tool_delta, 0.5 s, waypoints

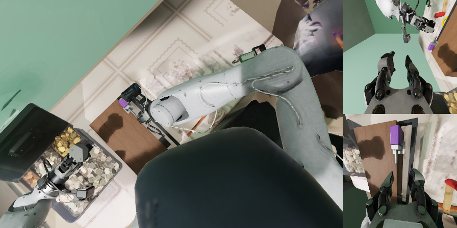R -114 931 148, -47 88 7, 65 30 70, 40. L -277 786 12, 69 -10 71, 6 100 7, 27. Camera 1054, 0 99 16, 100 0 0

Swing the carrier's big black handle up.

R402545489542486518501 L500500500500500500499
